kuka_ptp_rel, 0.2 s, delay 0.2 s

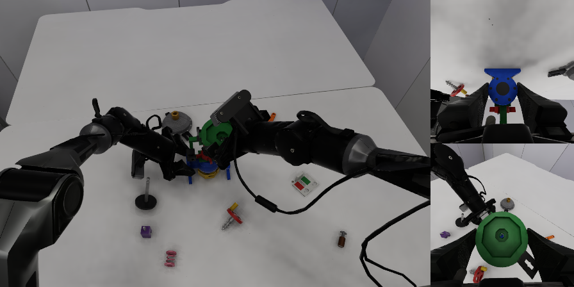R joints 34 104 -71 7 13 -16, 410 -15 187, 60 47 -65, 66 -74 9, 92. L joints -15 133 -98 -48 57 -77, 444 68 44, 2 -64 -77, 100 3 0, 52. Camera 14 44 688, 60 -6 -80, -10 -99 0

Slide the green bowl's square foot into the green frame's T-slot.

R: PTP_REL {A1 0.49, A2 1.18, A3 -1.37, A4 0.31, A5 1.30, A6 0.11}
R: GRIP(51.0)
L: GRIP(10.8)
